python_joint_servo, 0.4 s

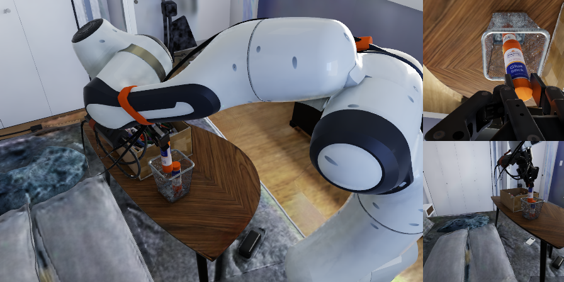R joints -19 -10 41 -114 -13 100 111, 475 132 194, 1 -35 -94, 100 6 -1, 26. Camera -141 433 739, 63 -47 -62, -59 -80 1
arm.servo_j([-0.328, -0.182, 0.710, -1.991, -0.224, 1.744, 1.943])
arm.gripper.move(0.026)

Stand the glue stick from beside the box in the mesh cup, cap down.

arm.servo_j([-0.327, -0.150, 0.720, -2.121, -0.254, 1.907, 1.999])
arm.gripper.move(0.000)
